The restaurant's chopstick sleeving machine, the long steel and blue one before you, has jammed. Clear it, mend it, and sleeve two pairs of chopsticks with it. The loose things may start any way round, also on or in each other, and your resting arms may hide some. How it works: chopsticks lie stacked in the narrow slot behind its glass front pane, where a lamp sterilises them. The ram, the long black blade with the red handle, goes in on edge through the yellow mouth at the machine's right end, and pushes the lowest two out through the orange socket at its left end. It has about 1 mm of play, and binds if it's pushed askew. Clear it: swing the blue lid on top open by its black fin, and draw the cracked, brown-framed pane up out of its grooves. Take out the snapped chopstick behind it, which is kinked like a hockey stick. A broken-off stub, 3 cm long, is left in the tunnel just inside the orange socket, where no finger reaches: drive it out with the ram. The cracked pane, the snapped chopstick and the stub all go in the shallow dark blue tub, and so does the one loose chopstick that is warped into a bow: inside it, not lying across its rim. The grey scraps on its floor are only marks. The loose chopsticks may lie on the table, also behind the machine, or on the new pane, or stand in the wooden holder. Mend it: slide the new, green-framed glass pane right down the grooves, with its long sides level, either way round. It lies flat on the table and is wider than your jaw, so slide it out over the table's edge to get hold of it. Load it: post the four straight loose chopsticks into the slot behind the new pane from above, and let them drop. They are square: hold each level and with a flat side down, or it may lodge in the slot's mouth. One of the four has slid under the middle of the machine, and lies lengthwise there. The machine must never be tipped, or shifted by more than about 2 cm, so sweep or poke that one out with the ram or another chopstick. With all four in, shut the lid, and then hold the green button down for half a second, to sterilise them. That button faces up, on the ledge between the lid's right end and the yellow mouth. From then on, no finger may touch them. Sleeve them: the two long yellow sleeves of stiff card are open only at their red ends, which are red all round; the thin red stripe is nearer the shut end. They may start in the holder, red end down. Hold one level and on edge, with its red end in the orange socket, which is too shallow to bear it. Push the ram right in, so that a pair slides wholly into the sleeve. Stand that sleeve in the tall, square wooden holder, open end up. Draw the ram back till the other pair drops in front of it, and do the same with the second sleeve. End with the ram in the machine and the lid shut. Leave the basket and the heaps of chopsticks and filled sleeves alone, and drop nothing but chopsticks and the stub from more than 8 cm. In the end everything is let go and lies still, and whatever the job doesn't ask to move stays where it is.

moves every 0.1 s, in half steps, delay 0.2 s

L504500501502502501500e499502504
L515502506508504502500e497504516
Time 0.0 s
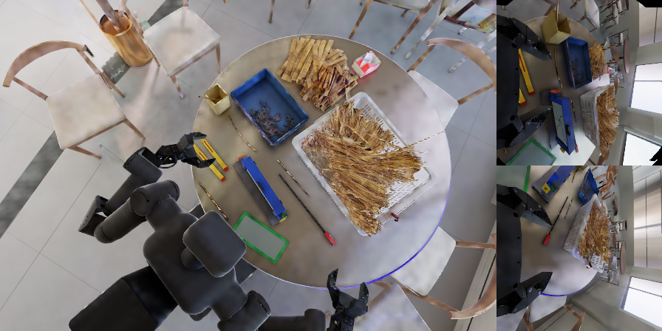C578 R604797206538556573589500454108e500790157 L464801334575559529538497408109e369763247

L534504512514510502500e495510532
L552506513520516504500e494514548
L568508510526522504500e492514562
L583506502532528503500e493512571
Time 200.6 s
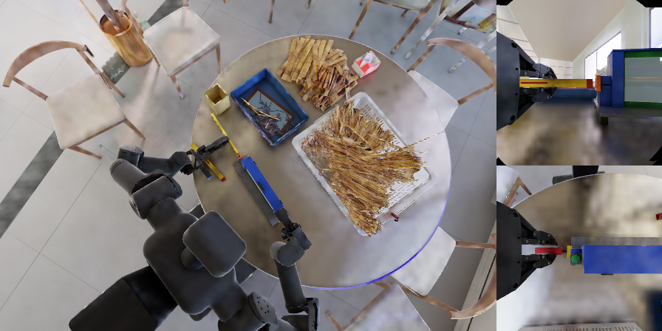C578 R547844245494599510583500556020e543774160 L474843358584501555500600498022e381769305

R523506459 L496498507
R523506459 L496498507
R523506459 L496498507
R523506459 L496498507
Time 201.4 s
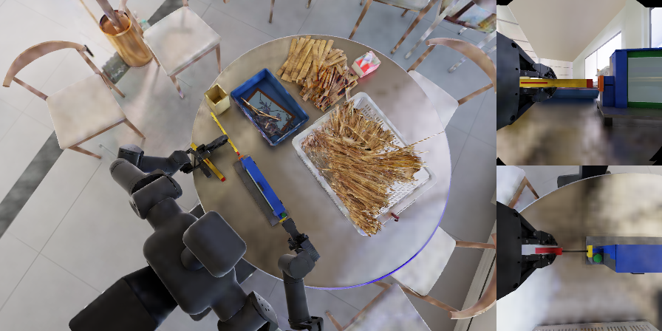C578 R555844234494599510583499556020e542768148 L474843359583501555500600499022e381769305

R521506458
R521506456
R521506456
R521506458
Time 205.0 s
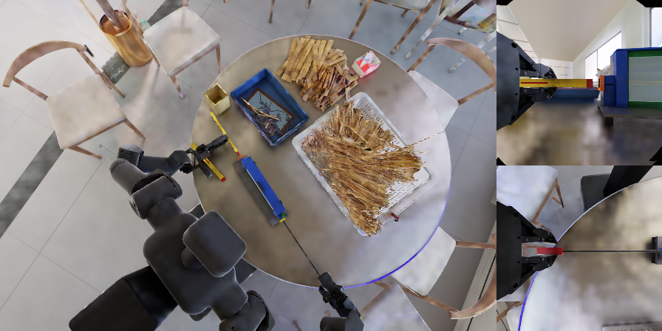C578 R588845183494599510583500556029e538737123 L474843359583501555500600499022e381769305

R499502496
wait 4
R500504500502500501500
R499506502506500502500
R501504504505500504500
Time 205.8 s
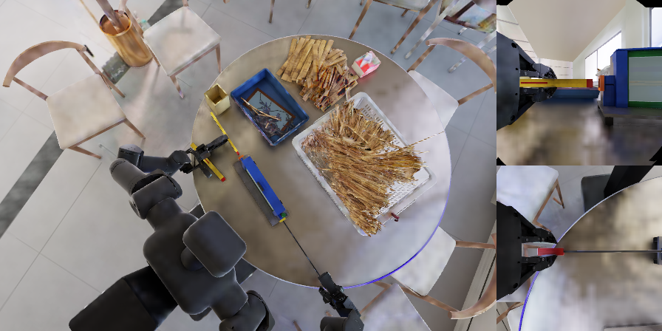C578 R588846182493599509583501555029e539737123 L474843359583501555500600499022e381769305

R500504506505500504500
R503502505504498501483
R503500503502500499483
R503498503501500498487
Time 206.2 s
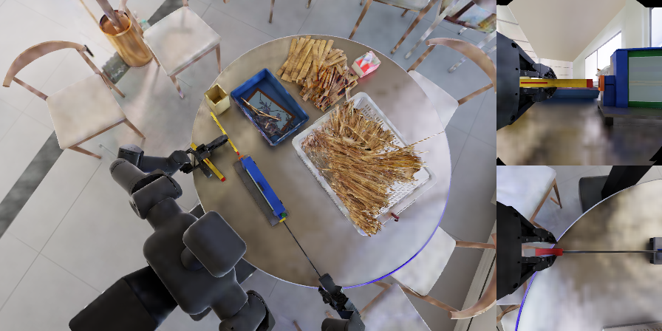C578 R588847182491599513583501556025e539737123 L474843359583501555500600499022e381769305

R501498502500500500492
R501500502500500500493
R501500502500500500493
hold
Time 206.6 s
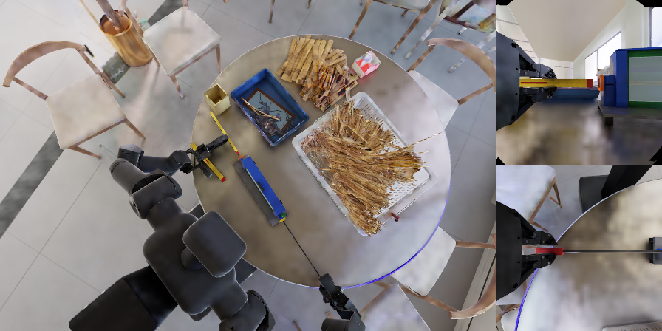C578 R588847183491599513583500555020e539737123 L474843359583501555500600499022e381769305

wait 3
L499496504500498500490e496498499
L493488517495492496490e492496498
L486476533486484490490e487492494
L480464546482478484490e481488492
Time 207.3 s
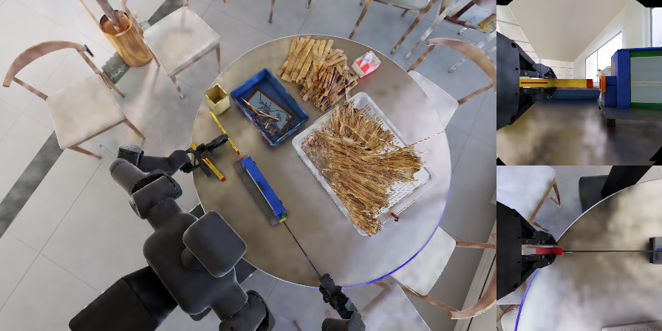C578 R588847183491599513583501555020e539737124 L473842361582500558501600498022e380769305

L474450559479472479490e478484491
L468438566474470474490e474480490
L465426569472470467490e470476489
L462414570473472463490e470472489
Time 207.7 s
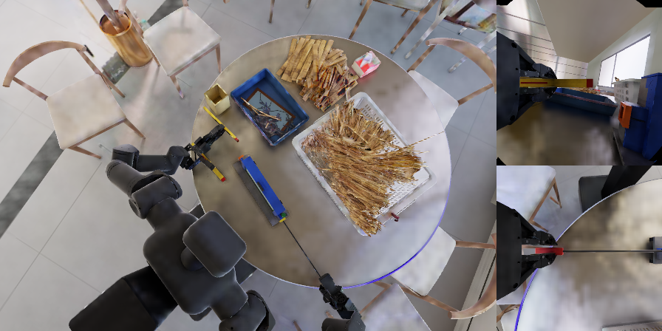C578 R588847183491599513583500555020e539737124 L468832374568499573518597484022e376765304

L463404568474474461490e468468488
L465394563475478459490e467464490
L471386554478482456490e467462490
L478382546480488456490e471460491
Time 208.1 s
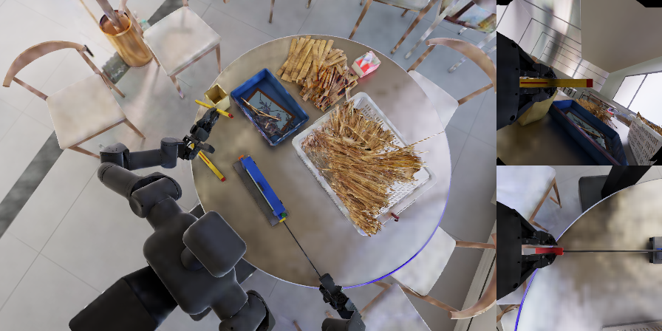C578 R588847183491599513583500555020e539737124 L460813389552499586549583472022e370759302

L487382536483492459490e473460492
L493382525486496462490e475460495
L500390515487500465490e478462496
L504404507490502470490e483466495
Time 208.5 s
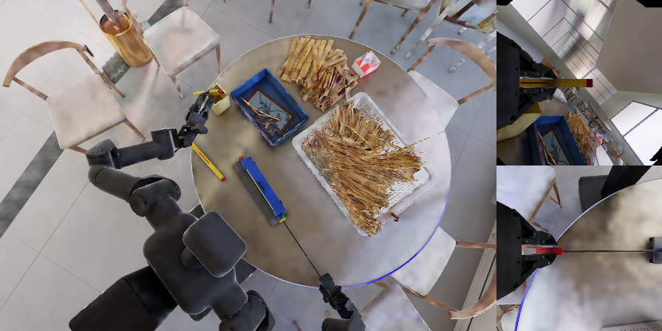C578 R588847183491599513583500555020e539737124 L456789398544496590574559466021e365752300

L508422500492504477490e487474496
L507442498494504484490e490480497
L503464497497502491490e494486498
L501488496e498494499
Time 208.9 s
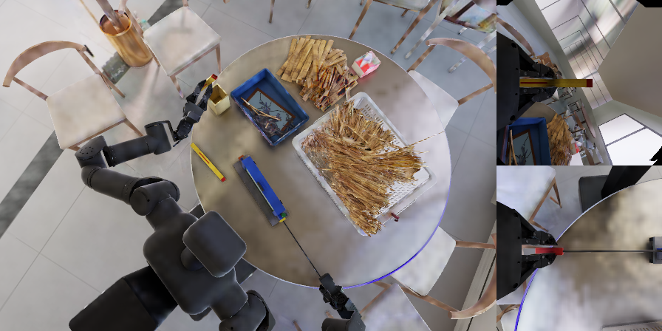C578 R588847183491599513583500555020e539737124 L457773399544494589582542462022e362747300

L501500496
L501502496
L501502496
L501502496
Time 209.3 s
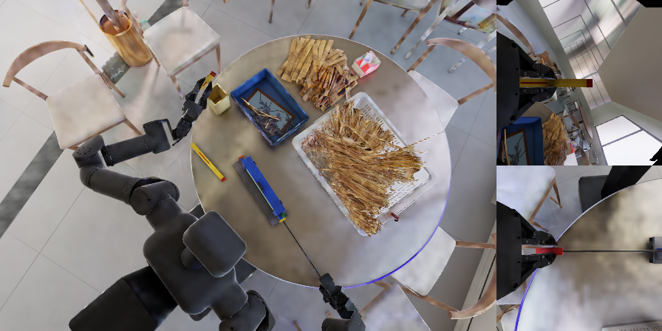C578 R588847183491599513583500555020e539737124 L457771399544494589583541462022e362746300

hold
L502506509e503506503
L505520533491500502490e510516507
L508534565480502503490e519530514
L510540584475504501490e528540519
L510540593468504497490e536544525
L519536585464508489490e541544529
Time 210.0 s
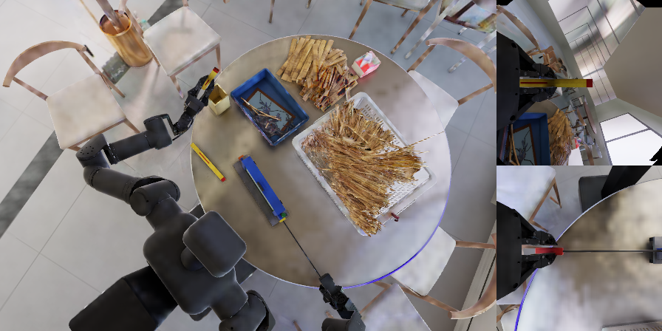C578 R588847183491599513583500555020e539737124 L459779409547507588581537454022e365750303

L528520569463512483490e543540532
L531510551465512479490e541534529
L530496534473510479490e534524525
L521490521486506485490e522514517
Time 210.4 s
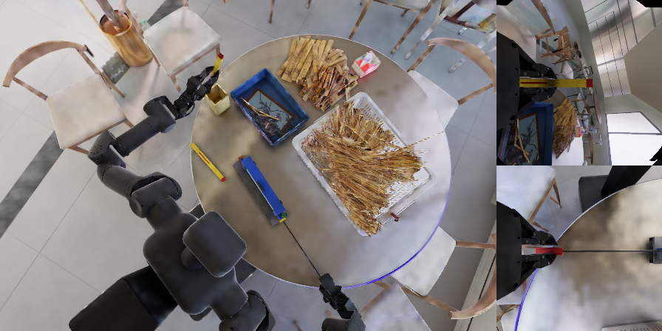C578 R588847183491599513583500555020e539737124 L465788422557527578578513439021e372757308

L507494511495502494490e510508507
hold
hold
hold
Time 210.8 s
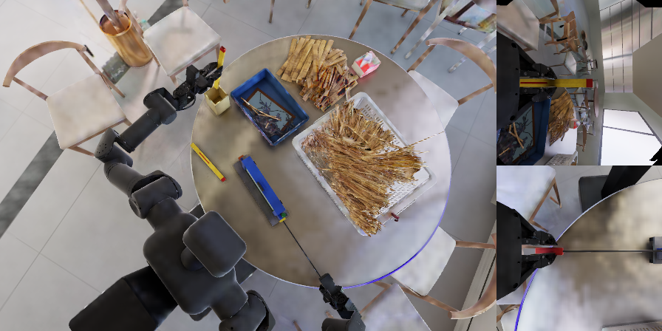C578 R588847183491599513583500555020e539737124 L468786424561528574576505436021e376760310

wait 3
L497516497
L493532494
L489554488
L487568488
L487564488
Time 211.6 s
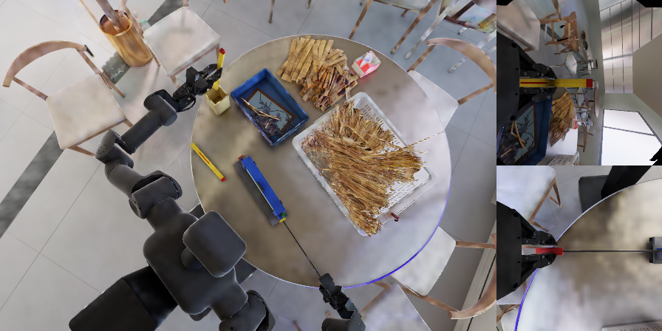C578 R588847183491599513583500555020e539737124 L467791424561527575577505436021e376762308

L488562486
L487562488
L487562488
L489560488
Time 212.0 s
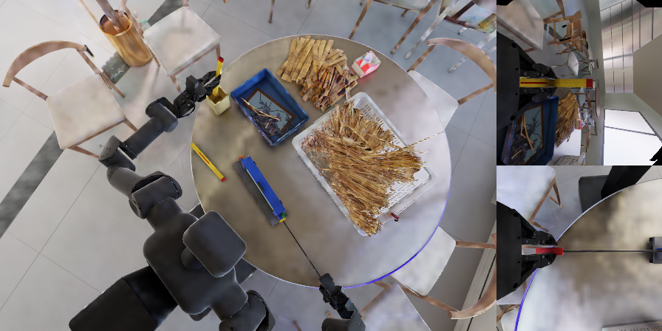C578 R588847183491599513583500555020e539737124 L464805421561528574576505436021e377766305

L489564488
L489560488
L490546491
L494536492
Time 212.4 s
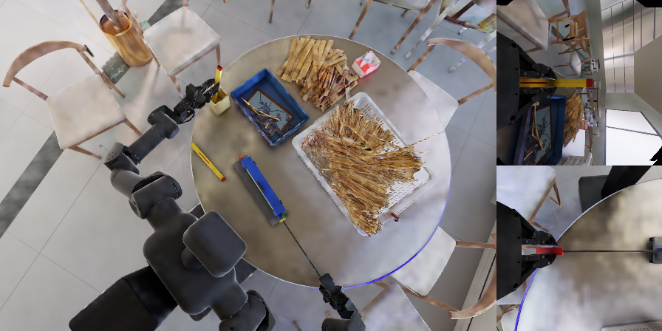C578 R588847183491599513583500555020e539737124 L461817419561528574577505436021e380770302

L497524495500500500522
L501508498500500500522
L502496501501500498519
L500498500501500498507
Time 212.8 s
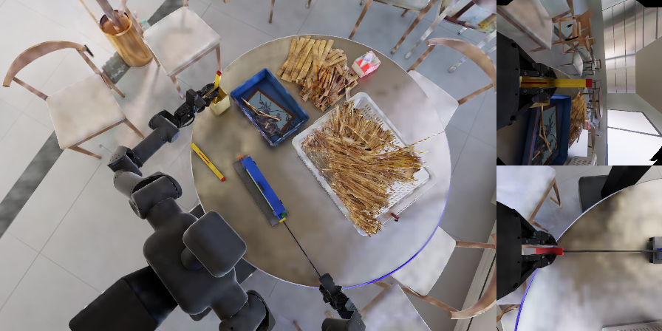C578 R588847183491599513583500555020e539737124 L460822418561528574577505436035e381772301

hold
hold
hold
hold
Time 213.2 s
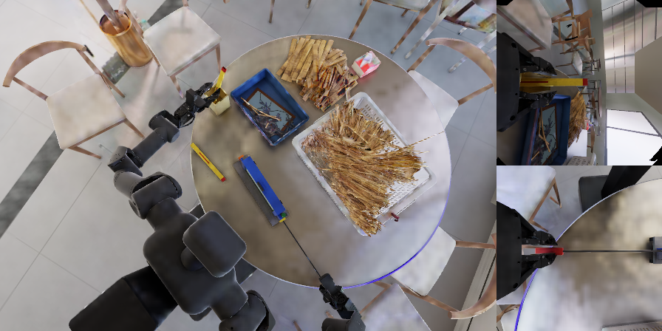C578 R588847183491599513583500555020e539737124 L460822418561528574577505436042e381772301

L495494494
L491488489
L478480475
L471474464
L474480469
L481488480
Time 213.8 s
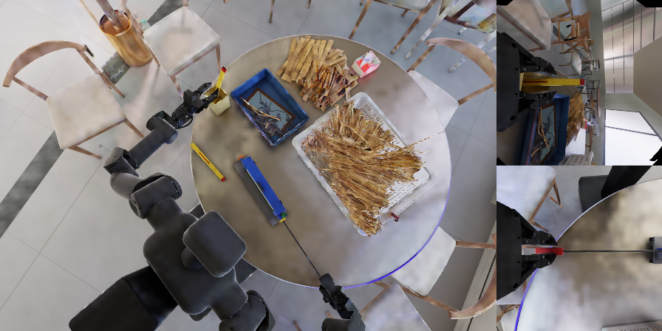C578 R588847183491599513583500555020e539737124 L457817414561527575577504436042e377770298

L489496488
L495500494
L497504497
L498504499
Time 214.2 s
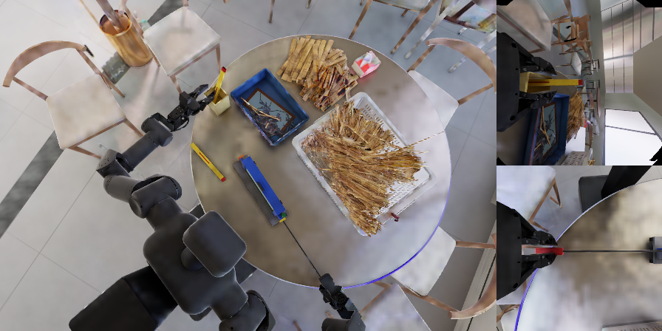C578 R588847183491599513583500555020e539737124 L455815411561527575577504436042e373768295

L498504499
L496502499
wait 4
L508502494499504502500e499498502
L527508479500512506500e499498504
L555516456500524513500e500496506
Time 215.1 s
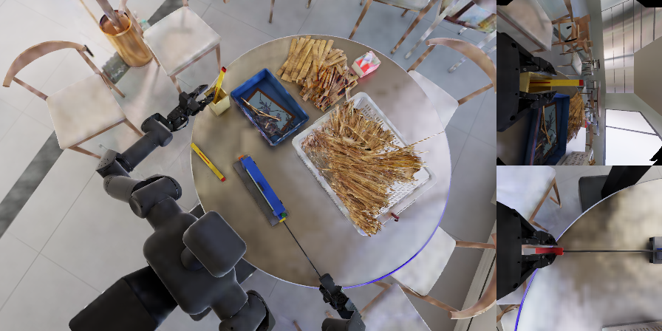C578 R588847183491599513583500555020e539737124 L455816411561528574576504435042e373768296

L577528431501536519500e501494511
L588536409499546523500e500494513
L590548387500552529500e502492515
L584556373500558534500e501492517
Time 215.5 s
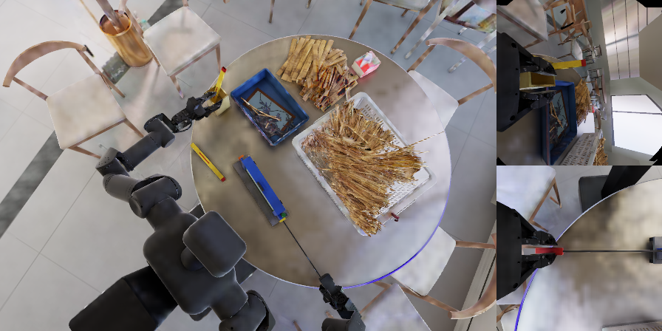C578 R588847183491599513583500555020e539737124 L469822397573537557557513419042e373767297

L569564358499562537500e503490520
L548568354500562542500e503490520
L523570352501562544500e503488520
L499566362501560544500e502488521
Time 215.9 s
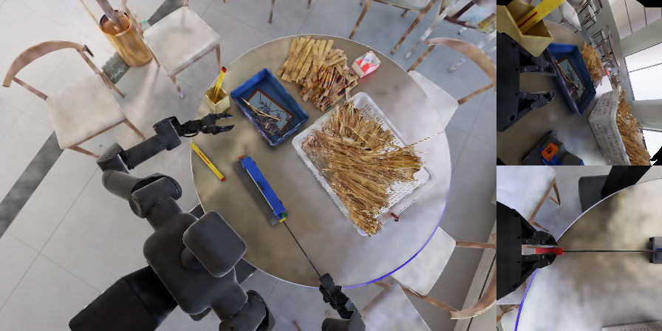C578 R588847183491599513583500555020e539737124 L482836368577560523511523403042e373765300

L475562374503556547500e502488521
L457552391504552549500e502486521
L446540409507546548500e502486521
L441526430510540545500e503486520
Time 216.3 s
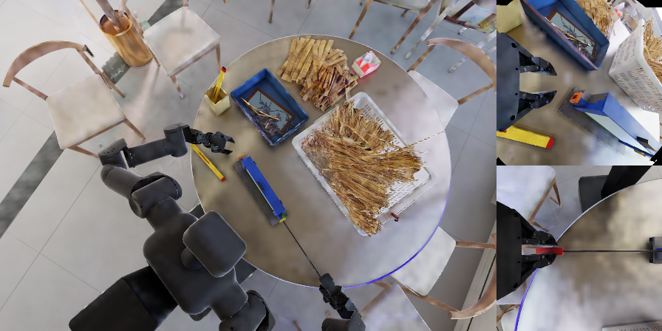C578 R588847183491599513583500555020e539737124 L476850342554584495463519409042e373762304

L439514444509536540500e503486520
L441500460510530536500e503486518
L443492473511524533500e501488517
L452486478510520528500e502488515
